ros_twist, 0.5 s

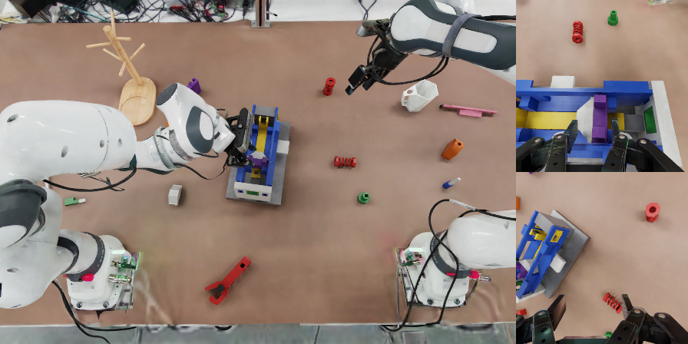R 450 -273 273, -12 33 -94, 47 -81 -35, 70. L 292 45 148, -8 -55 -83, -99 14 1, 45. Camera -86 22 1039, 34 0 -94, -1 -100 0

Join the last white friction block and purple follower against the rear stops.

right_twist: {linear: {x: 0.000, y: 0.000, z: 0.000}, angular: {x: 0.00, y: 0.00, z: 0.00}}
right_gripper: {position: 0.070}
left_twist: {linear: {x: 0.025, y: 0.178, z: 0.073}, angular: {x: 0.13, y: 0.06, z: 0.25}}
left_gripper: {position: 0.060}
